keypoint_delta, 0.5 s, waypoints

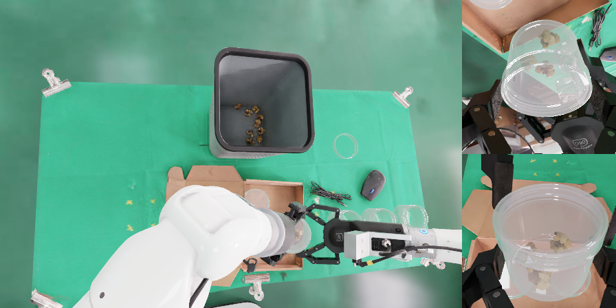R 278 668 -58, -84 55 6, 1 -10 100, 80. L 276 632 -62, 56 82 -10, 46 -21 87, 84. Camera 850, 21 96 18, 98 -21 0

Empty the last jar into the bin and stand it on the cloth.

R492480499528528512532546477 L515491489471517516474517525
